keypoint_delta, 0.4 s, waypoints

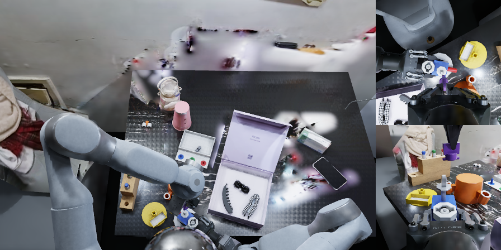R 9 1305 308, -70 39 59, 64 0 76, 48. L 7 1174 326, 1 100 3, -88 -1 48, 7. Camera 1344, 1 87 49, 100 -1 0

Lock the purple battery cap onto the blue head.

R500500500528500533472500467 L518531478508500493493499496
